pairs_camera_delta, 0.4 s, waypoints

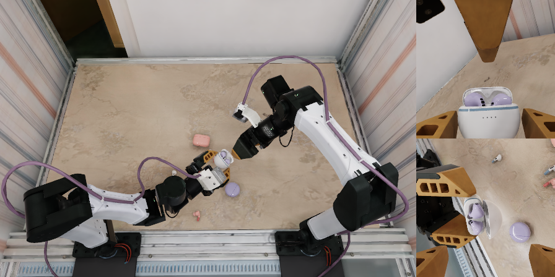R 90 30 836, -64 50 58, 47 -34 82, 63. L 33 69 855, 72 -56 40, 60 80 5, 49. Camera 962, -1 -49 -87

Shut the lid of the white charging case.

R: position x=-17 y=+10 z=+0 rotation rx=+0.1 ry=-5.8 rz=-0.9 grip=+1 | L: position x=-1 y=+0 z=-6 rotation rx=+0.6 ry=+0.0 rz=+1.1 grip=-43
